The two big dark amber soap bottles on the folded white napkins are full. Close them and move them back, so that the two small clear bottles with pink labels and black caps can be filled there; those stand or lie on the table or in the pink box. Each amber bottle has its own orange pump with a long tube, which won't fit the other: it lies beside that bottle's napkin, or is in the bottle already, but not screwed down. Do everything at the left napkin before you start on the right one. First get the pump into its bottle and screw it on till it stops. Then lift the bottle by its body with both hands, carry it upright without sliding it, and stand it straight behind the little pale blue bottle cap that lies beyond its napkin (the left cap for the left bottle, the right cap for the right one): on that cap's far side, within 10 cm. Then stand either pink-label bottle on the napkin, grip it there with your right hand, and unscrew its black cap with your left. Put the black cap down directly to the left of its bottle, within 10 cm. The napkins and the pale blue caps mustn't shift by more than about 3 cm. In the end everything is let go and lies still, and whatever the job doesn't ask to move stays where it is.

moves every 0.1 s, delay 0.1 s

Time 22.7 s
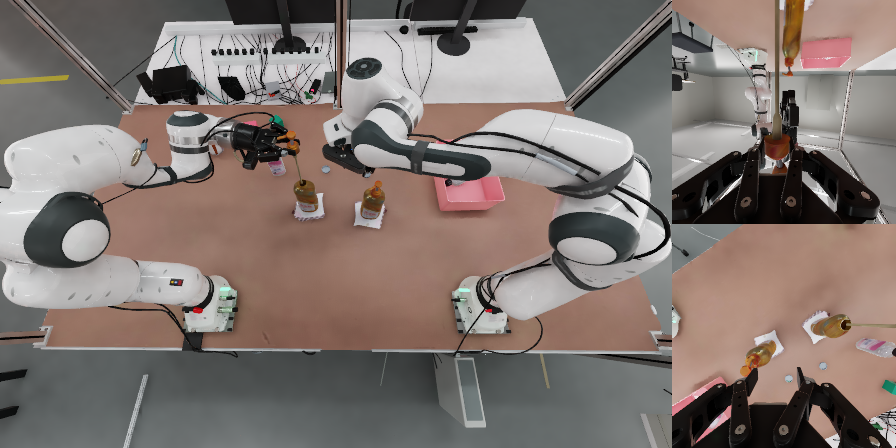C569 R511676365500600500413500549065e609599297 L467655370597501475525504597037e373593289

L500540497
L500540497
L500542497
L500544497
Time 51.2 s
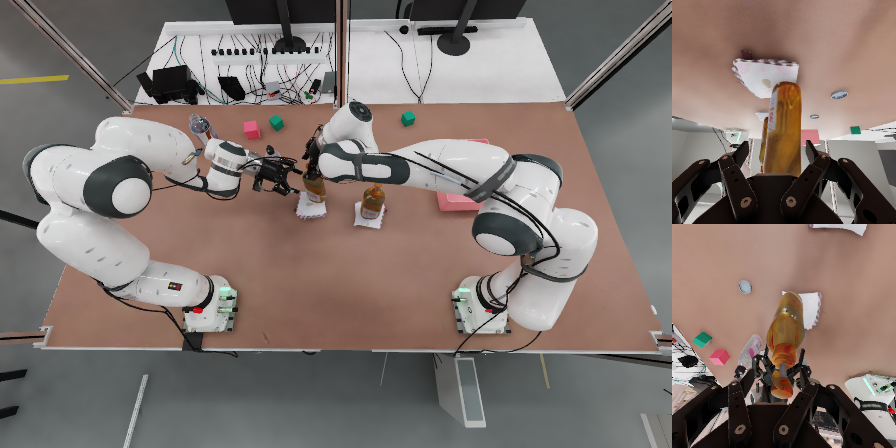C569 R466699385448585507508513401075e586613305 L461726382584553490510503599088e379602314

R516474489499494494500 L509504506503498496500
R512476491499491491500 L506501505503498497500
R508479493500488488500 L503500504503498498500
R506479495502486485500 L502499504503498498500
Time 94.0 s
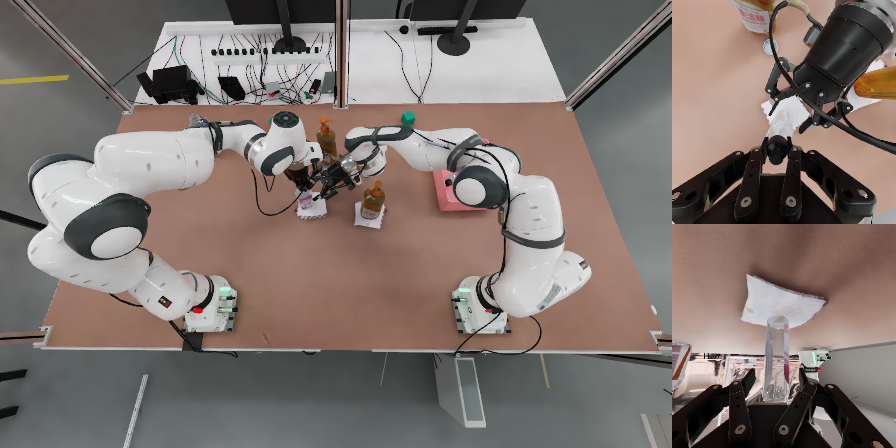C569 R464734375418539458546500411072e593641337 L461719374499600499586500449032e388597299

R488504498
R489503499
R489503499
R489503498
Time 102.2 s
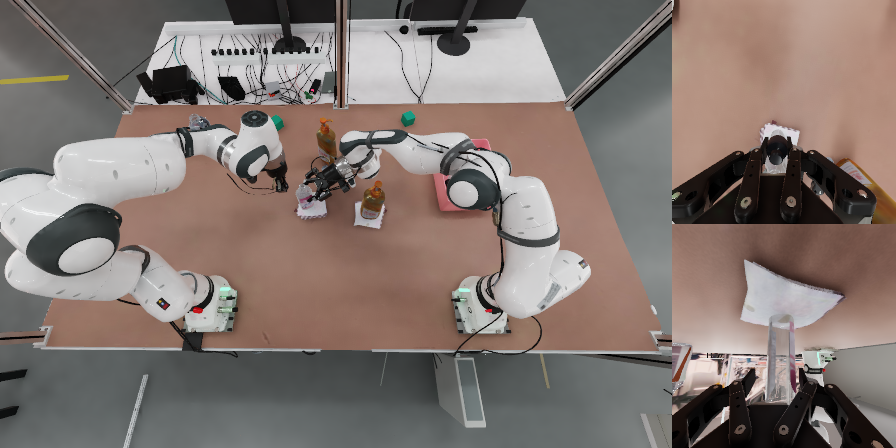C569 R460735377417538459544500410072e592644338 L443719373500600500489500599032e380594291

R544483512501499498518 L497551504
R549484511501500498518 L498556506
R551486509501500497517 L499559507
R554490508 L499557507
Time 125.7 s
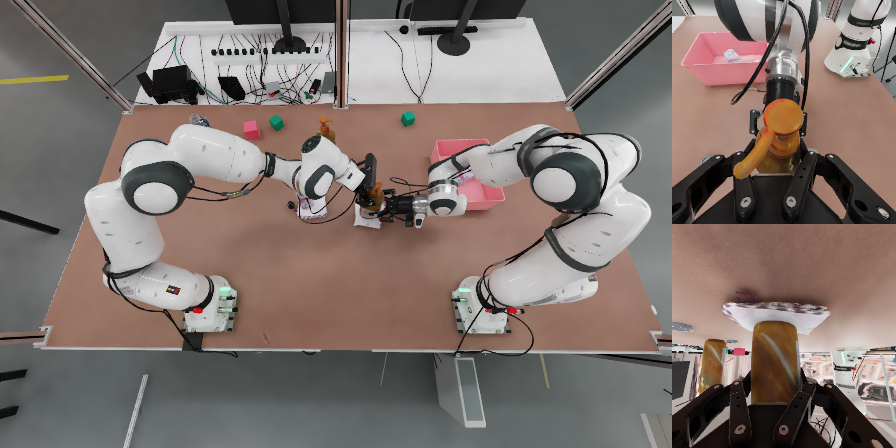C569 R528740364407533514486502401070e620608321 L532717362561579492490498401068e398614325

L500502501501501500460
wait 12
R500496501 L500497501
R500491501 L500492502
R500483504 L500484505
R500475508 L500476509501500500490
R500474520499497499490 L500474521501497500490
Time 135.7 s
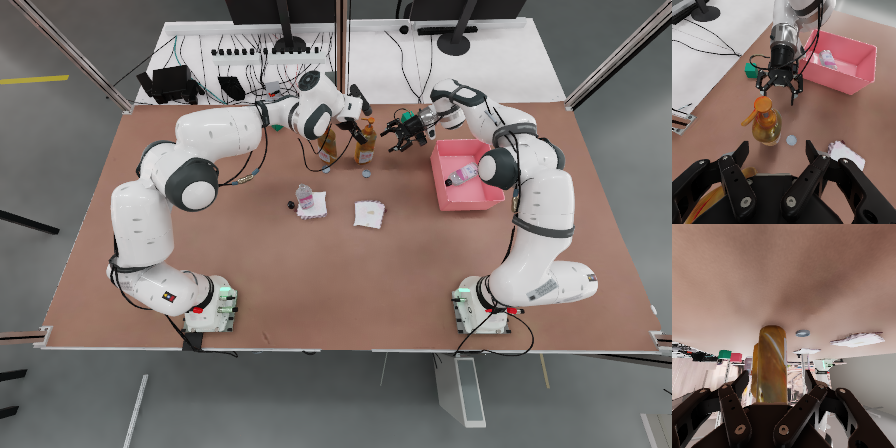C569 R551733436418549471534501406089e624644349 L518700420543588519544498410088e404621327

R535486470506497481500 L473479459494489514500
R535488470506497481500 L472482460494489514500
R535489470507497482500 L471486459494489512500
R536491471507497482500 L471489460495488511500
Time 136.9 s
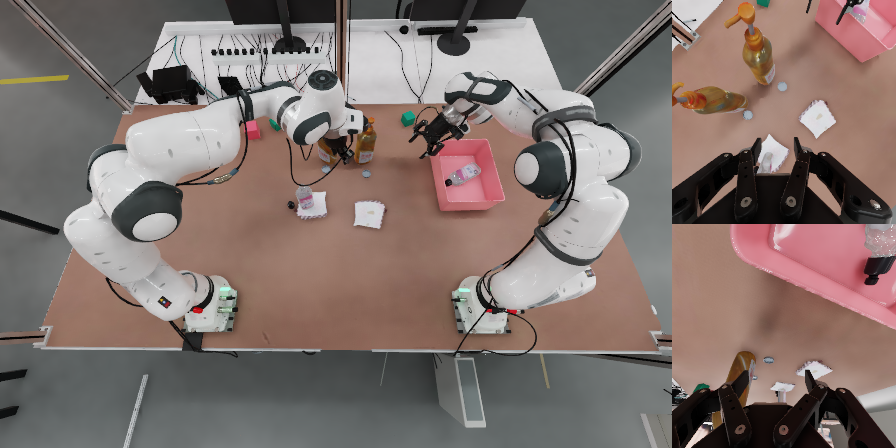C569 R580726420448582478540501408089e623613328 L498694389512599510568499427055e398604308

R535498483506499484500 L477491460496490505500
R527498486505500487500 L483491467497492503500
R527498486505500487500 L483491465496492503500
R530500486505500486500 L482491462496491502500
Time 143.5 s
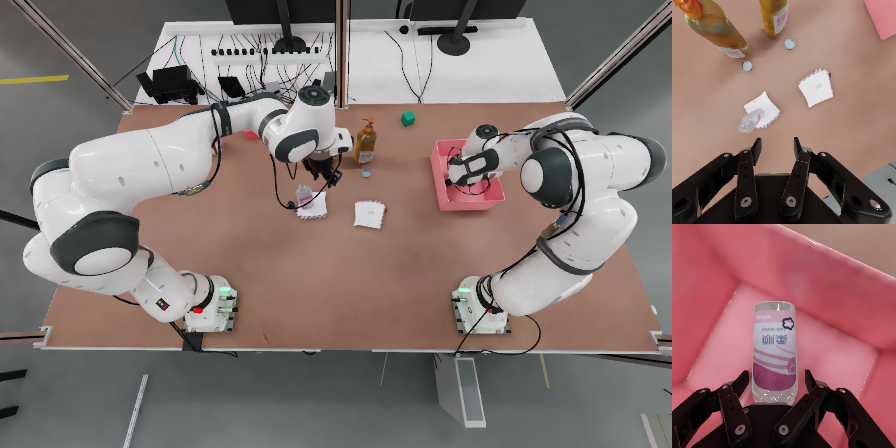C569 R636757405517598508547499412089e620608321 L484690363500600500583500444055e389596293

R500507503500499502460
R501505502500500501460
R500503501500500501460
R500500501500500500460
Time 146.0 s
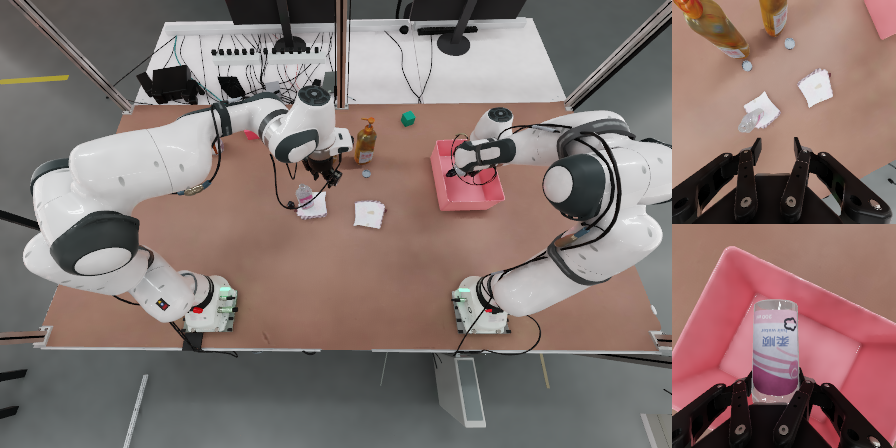C569 R633738406511599507547501412066e625600309 L484690363500600500583500444055e389596293

R489455473495499508490
R482458469493499511490
R475461465492499514490
R471462464492499516490
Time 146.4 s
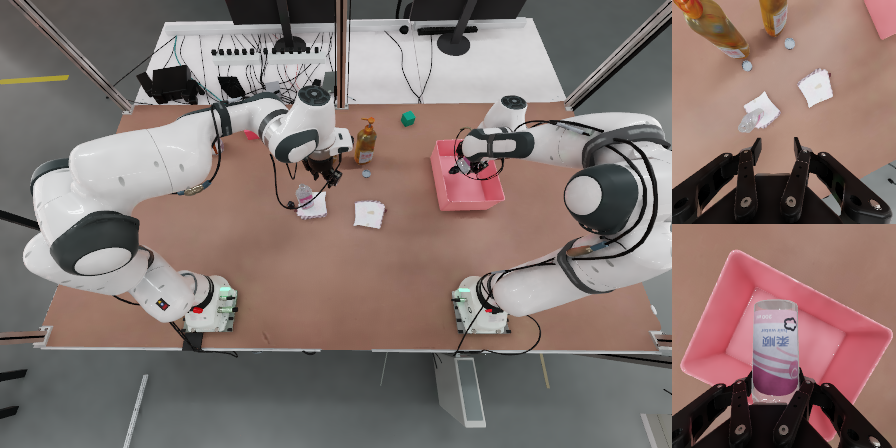C569 R628728401502600500548499412066e629596301 L484690363500600500583500444055e389596293

R467465464492499517490
R465467465491499517490
R465469466491499516490
R463472468491499516490
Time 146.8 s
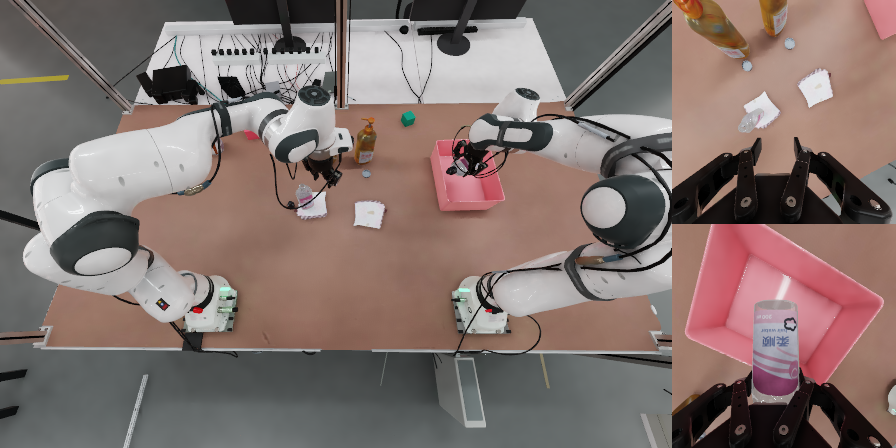C569 R617721392485598491548500412066e631594294 L484690363500600500583500444055e389596293

R461473471491499517490
R461474474491499516490
R460477477491499516490
R458479479491499516490
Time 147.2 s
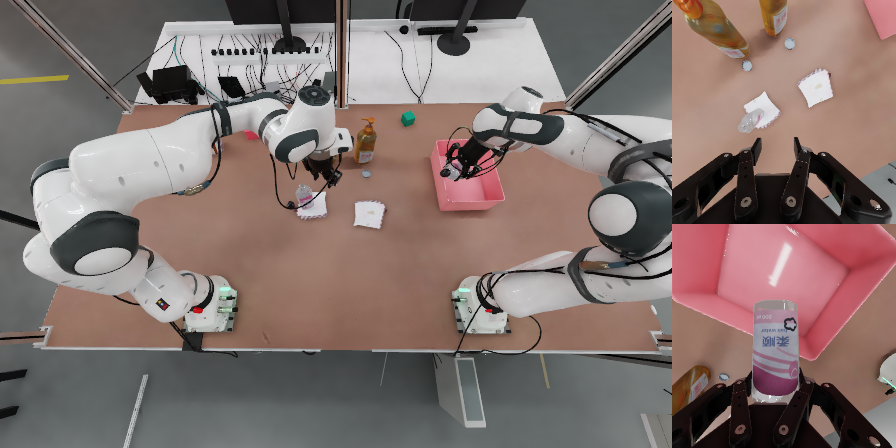C569 R605717385468593482549500413066e632594292 L484690363500600500583500444055e389596293

R457481481491499516490
R457485483491499516490
R456489485491498515490
R456494487490498515490
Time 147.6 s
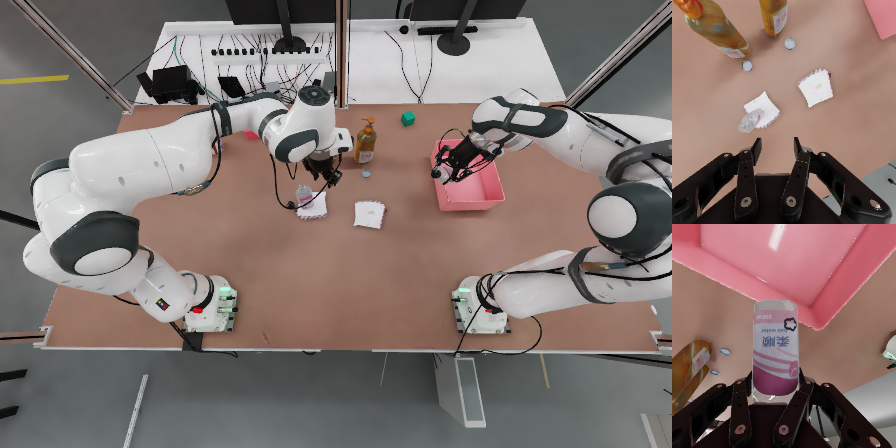C569 R590713379453584475549502413066e631594293 L484690363500600500583500444055e389596293

R468497492492498510490
R468500494492498510490
R465500494492499511490
R459499492491499513490
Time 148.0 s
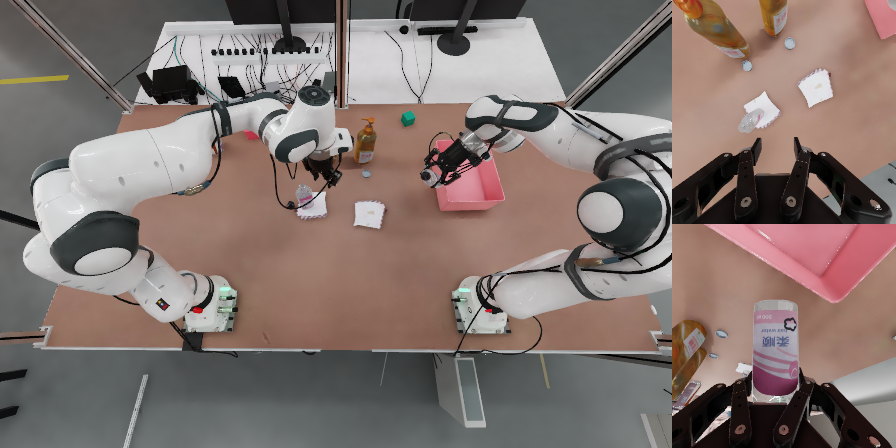C569 R578713376443576469549502413066e628595297 L484690363500600500583500444055e389596293

R468499494492498510490
R467500493492498510490
R464499492492498512490
R458499490491498514490
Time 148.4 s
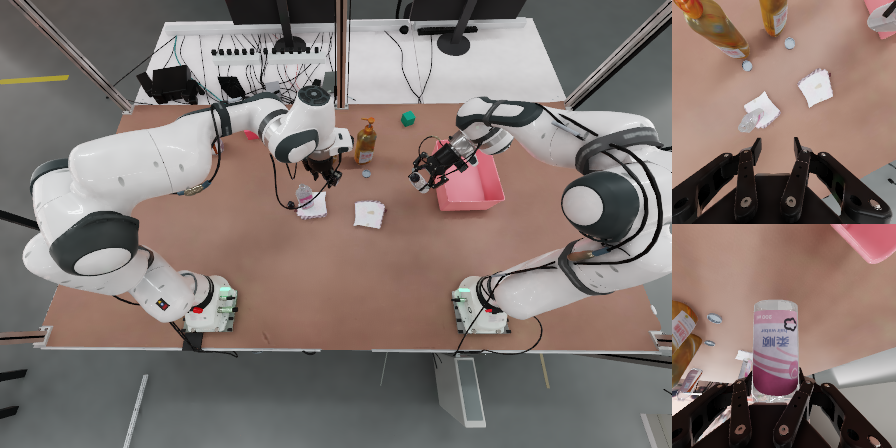C569 R567714373434566464549501413066e624597302 L483690362500600500583500444055e389596293

R467500492492498511490
R467501492492498510490
R464501492492498511490
R459500490491498513490
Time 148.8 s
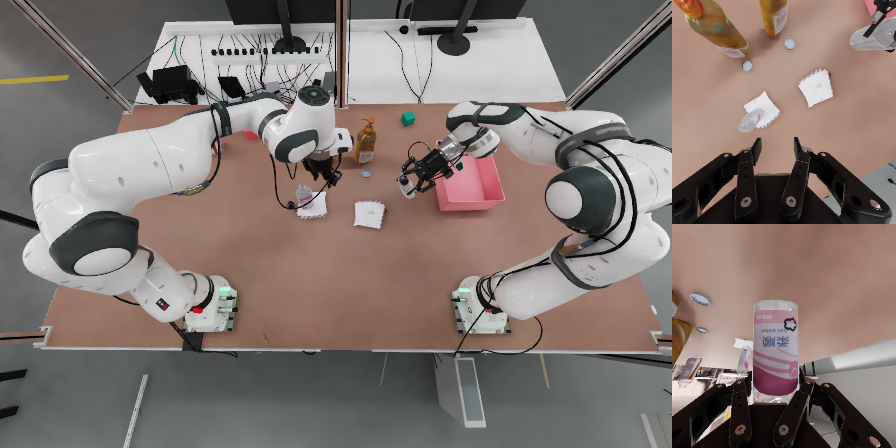C569 R555716370427555459549501413066e620600307 L483690362500600500583500444055e389596293

R467500492493498511490
R466501491492498511490e491514522
R464501491492499512490e491515524
R460499489491499514490
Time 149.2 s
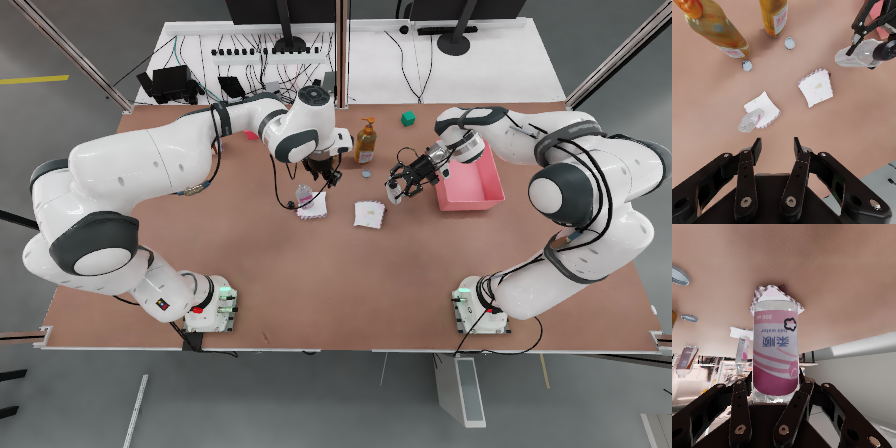C569 R543718366422544456550501413066e616604313 L483690362500600500583500444055e389596293

R469498493492499512490
R470501493492498512490 L506503500
R467503493492498513490 L512505501
R468503494492499513490 L516506501
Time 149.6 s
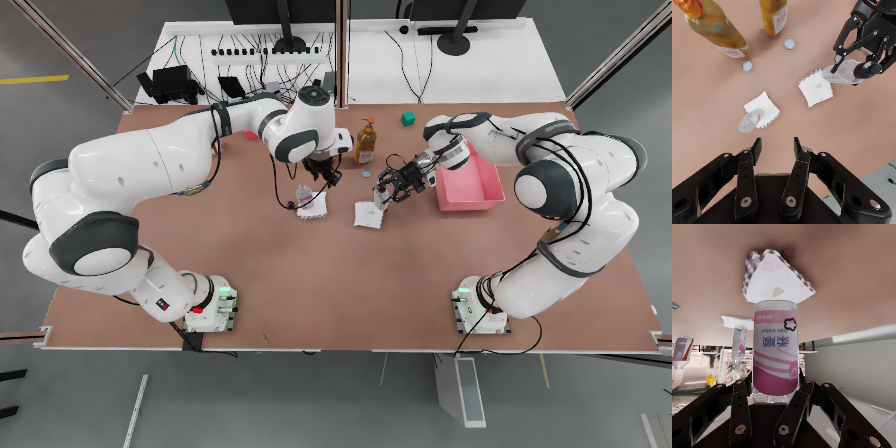C569 R531720363417531453550501413066e612609319 L484690362500600500583500444055e389596293

R473509495493499511490 L529511502
R479514497494498510490 L542515505
R486512499495498508490 L546517507
R493513502496499506490 L553521510
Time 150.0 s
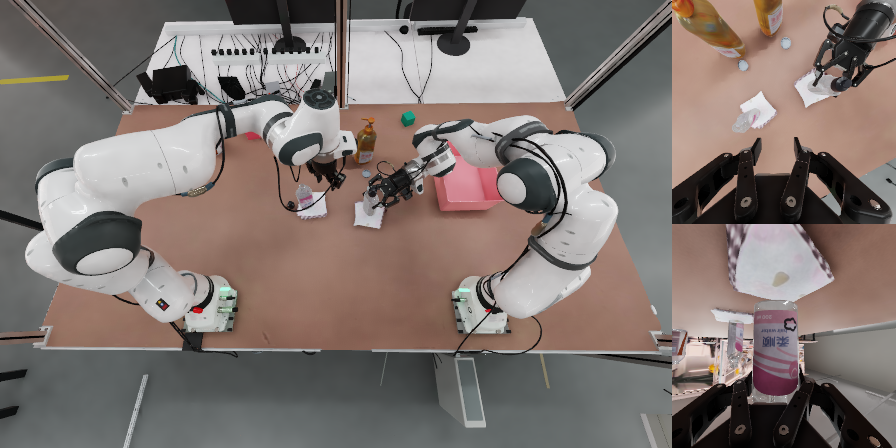C569 R523725360416521451550501414066e608615325 L489691360501600500583499444055e392598295

R498512504497499504490 L556523512
R501508504498499503490 L552521512
R501505504498499503490 L554521512
R501503504499499503490 L555521512
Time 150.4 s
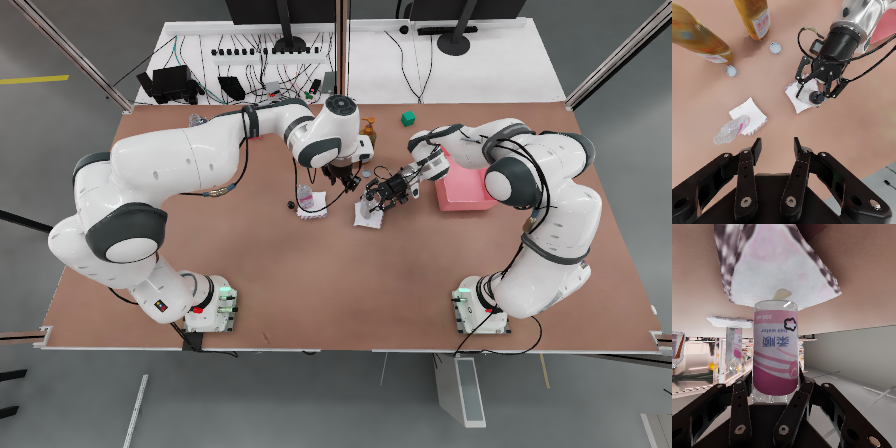C569 R522732360415520451550500414066e606619329 L501695360501600499583499444055e400602301

R501500503499499503490 L549519511
R501499503498500503490 L547518510
R501500503 L542517509
R501502502 L538516509
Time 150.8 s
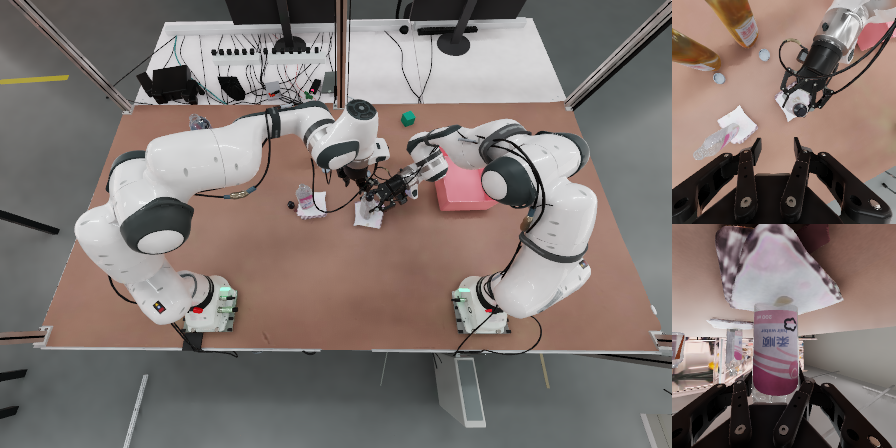C569 R522733360415519451550500414066e606621330 L513699361501600500583498444055e408608306

R501503502 L533515508
R501504502 L529514508
R501504502 L522512508
R501505501 L519511508
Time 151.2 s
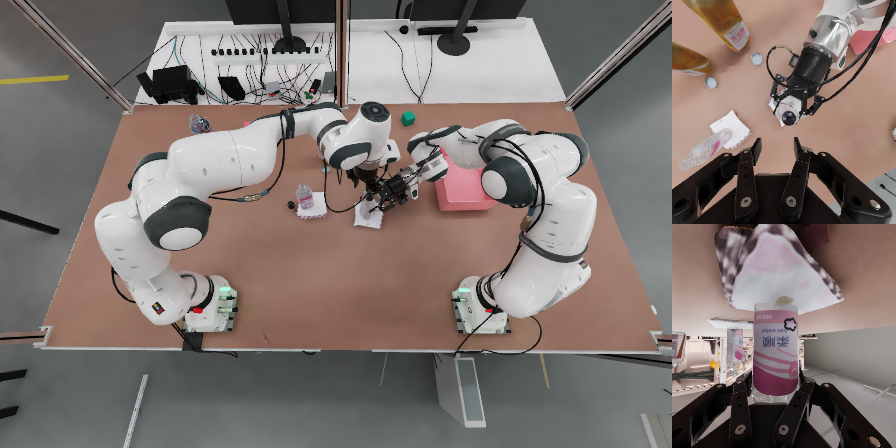C569 R522733361415518451550500413066e606621331 L520701361502600499583498444055e413613309

R501506501 L517511507
R501506501 L517511507
R501507501 L517512506
R501508501 L517512506
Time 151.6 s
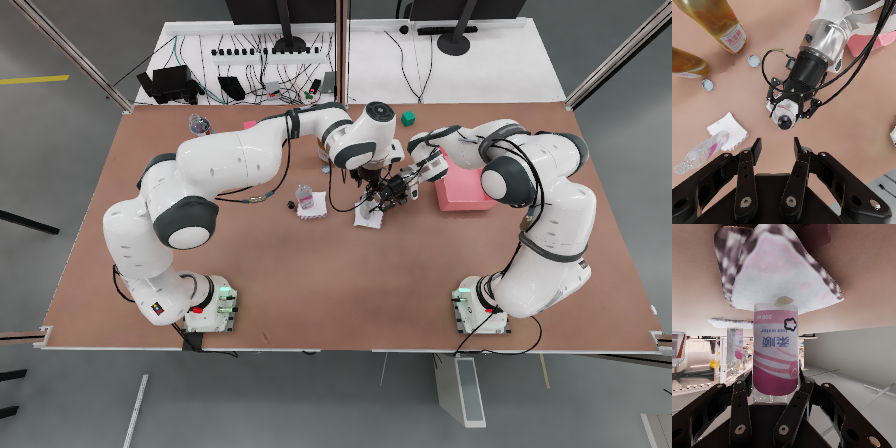C569 R522733361415518451550500413066e606621331 L522701362502600499583498444055e415615310

R501508501 L516513506
R501508501 L514512506
R501508502 L511511506
R501508502 L509510506
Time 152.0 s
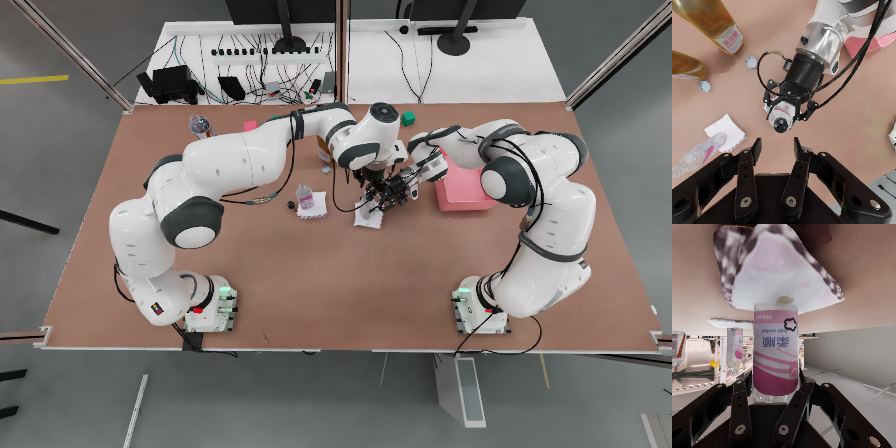C569 R522733360415517451550500413066e606621331 L525702362502600499583498444055e417617311

R501508502 L507509505
R501508502 L507509505
R502508502 L507509505
R502508502 L507509505
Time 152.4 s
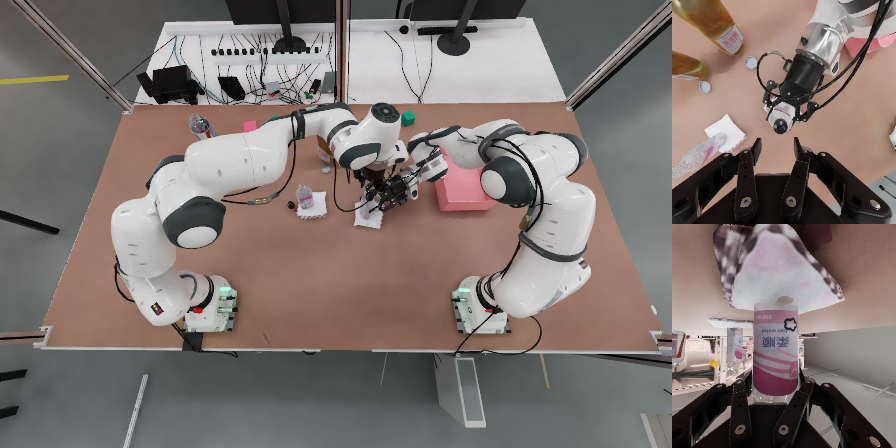C569 R522733360415517451550500413066e606622331 L525703362501600499583499444055e418618311

R502508502 L506506504
R502508502 L504503504
R502508502 L501499503
R502508502 L499497501
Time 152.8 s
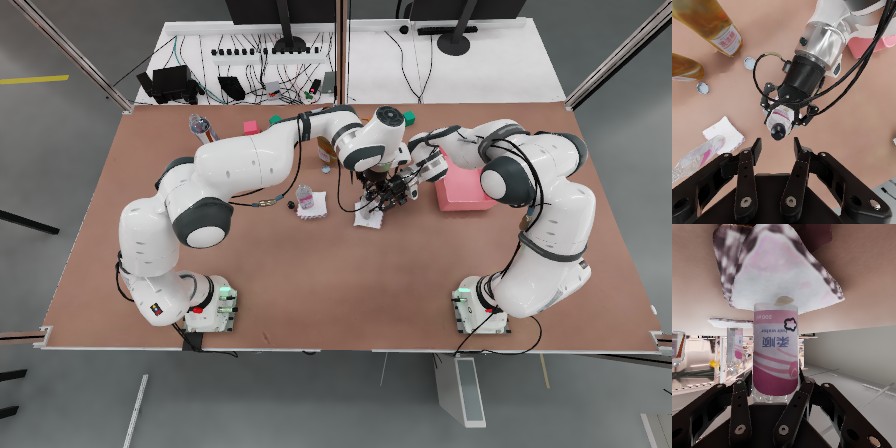C569 R522733360415517451550500413066e606622331 L527705363500600500583500444055e420621312

R502508502 L498496500
R502508502 L498497499
R502508502 L497499498
R502508502 L497499498
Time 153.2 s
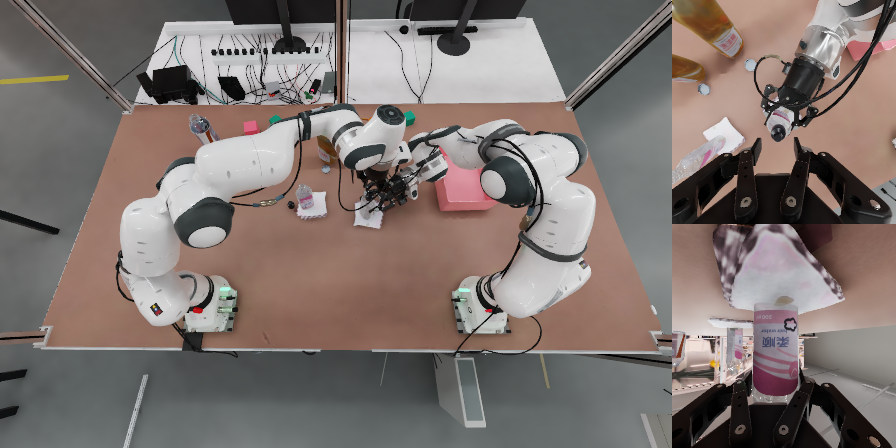C569 R522733360415517451550500414066e606622331 L527705363500600500583500444055e420621312

R502508502 L497499498
R502508502 L497499499
R502508502 L497499499
R502508502 L497499499
R502508502 L497499499
R502508502 L497499499
R502508502 L497499499
R502508502 L498500499
R502508502
R502508502
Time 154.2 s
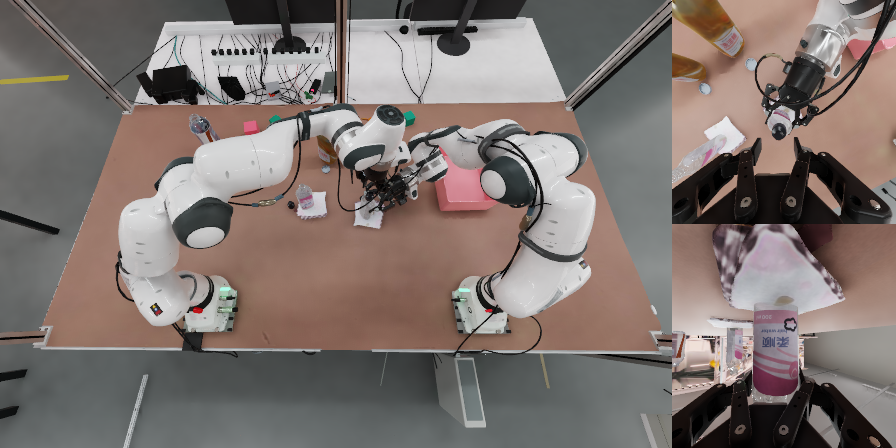C569 R522733360415517451550500414066e606622331 L526704363500600500583500444055e420620312

R502508502
R502508502
R502508502
R502508502 L501506501
R502508502 L501512501
R502508502 L501522501
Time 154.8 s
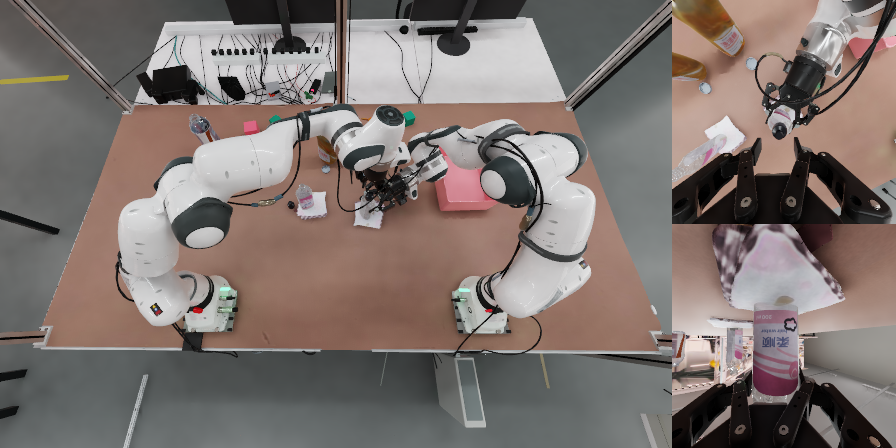C569 R522733360415517451550500414066e606622331 L526705363499600500583501444055e420620312

R502508502 L501527500
R502508502 L502527501
R502508502 L503525501
R502508502 L505521502
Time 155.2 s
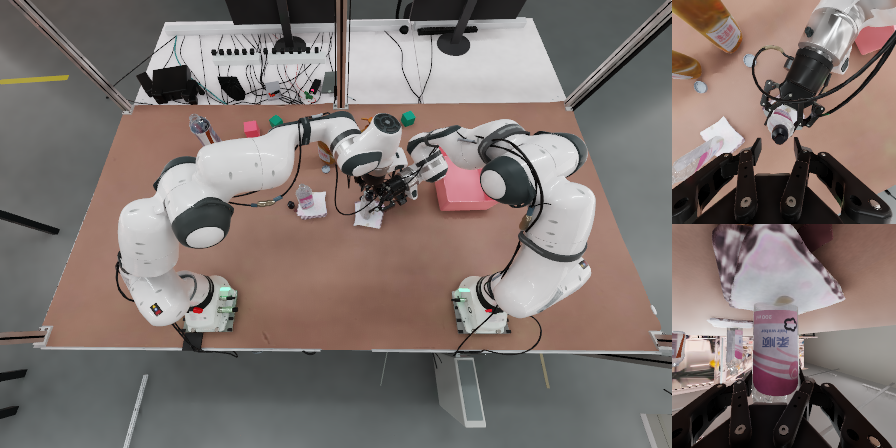C569 R522733360415517451550500414066e606622331 L525712362499600500583501444055e420620312

R502508502 L506519503
R502508502 L506517503
R502508502 L507514504
R502508502 L507514504
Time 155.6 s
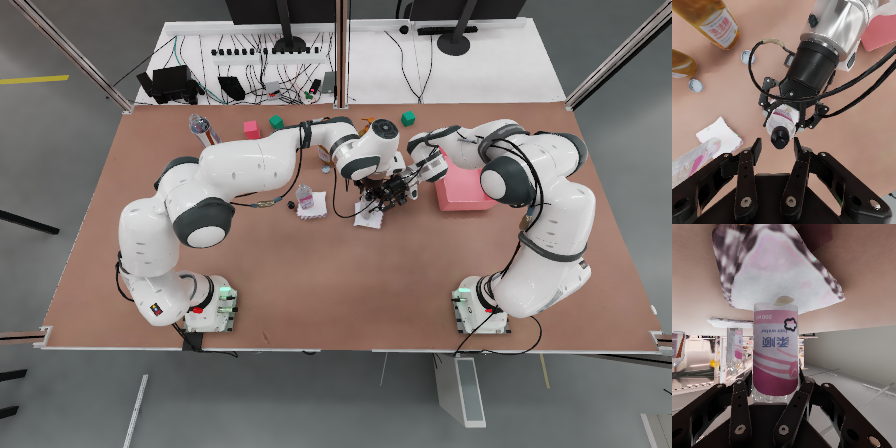C569 R522733360415517451550500414066e606622331 L525715362499600500583501444055e420620312

R502508502 L507514504
R502508502 L507514504
R502508502 L507514504
R502508502 L507512504
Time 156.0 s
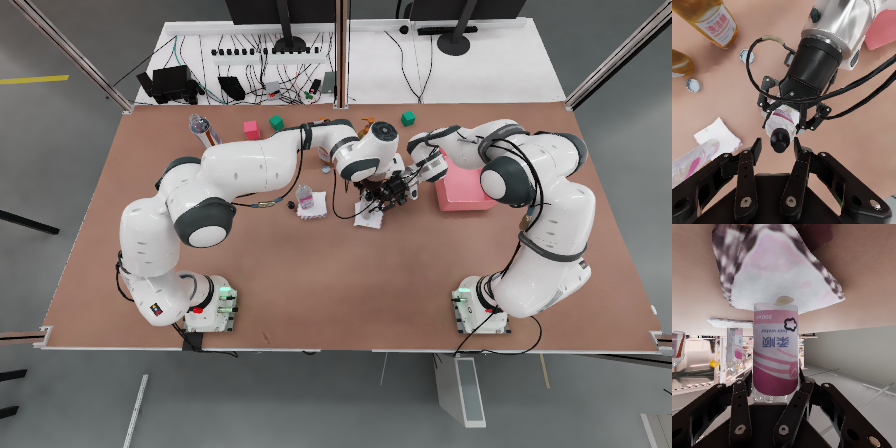C569 R522733360415517451550500414066e606622331 L525718362499600500583501444055e420621312

R502508502 L507510504
R502508502 L507508503
R502508502 L507507503
R502508502 L506506503
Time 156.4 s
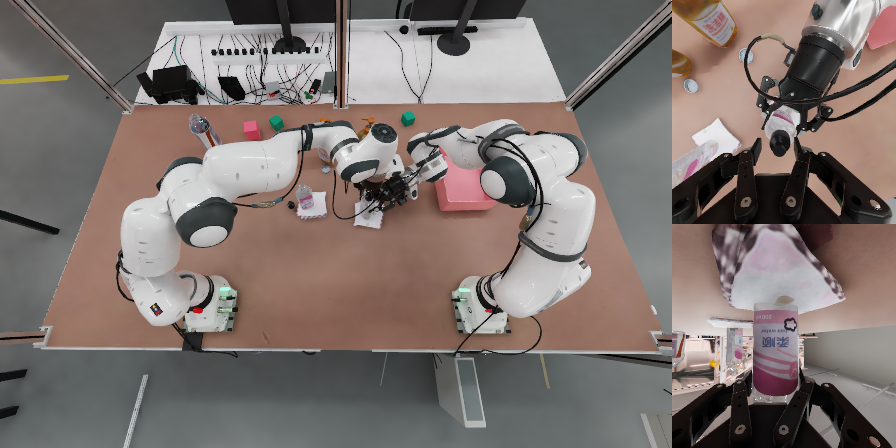C569 R522733360415517451550500414066e606622331 L525719362499600500583501444055e420622313

R502508502 L506504502500500499460
R502508502 L505501502500500499460
R502508502 L504499501500500500460
R502508502 L503498500500500500461
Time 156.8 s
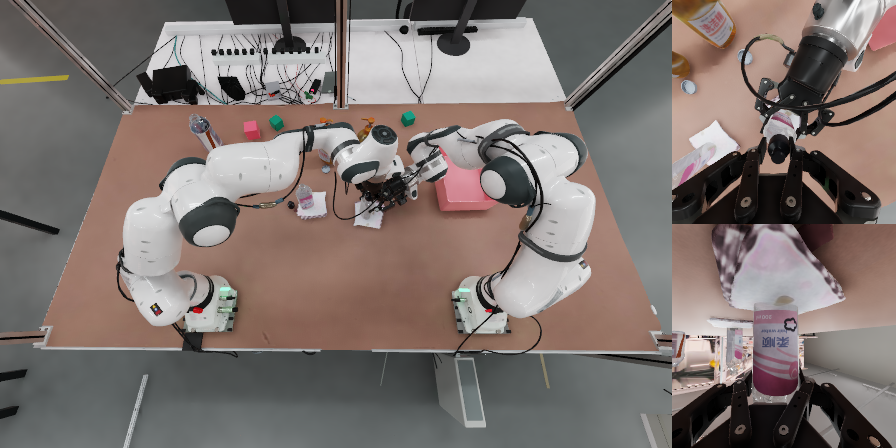C569 R522733361415517451550500413066e606622331 L526720363500600501583500444033e421623313

R503508501 L501498500499500500467
R503508501 L500498500499500500467
R503508501 L500498500500500500468
R503508501
